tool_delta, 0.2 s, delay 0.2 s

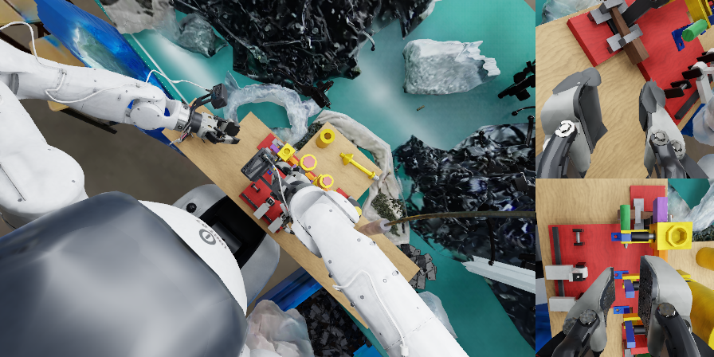R 29 706 71, -31 84 45, 69 -12 71, 17. L -95 833 196, 86 47 -20, 12 -56 -82, 27. Camera 985, 0 100 8, 100 0 0

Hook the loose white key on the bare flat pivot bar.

R500500500500500500501 L493484481516497470501
